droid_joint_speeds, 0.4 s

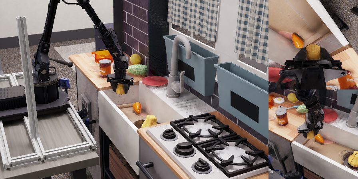R joints 1 17 41 35 24 -78, 279 40 140, 18 22 -96, -75 66 1, 32. Camera -195 -1134 697, 37 83 -41, 91 -41 0

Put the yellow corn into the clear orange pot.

[0.46, -0.47, -0.23, -0.30, 0.33, 0.69, 1.00]
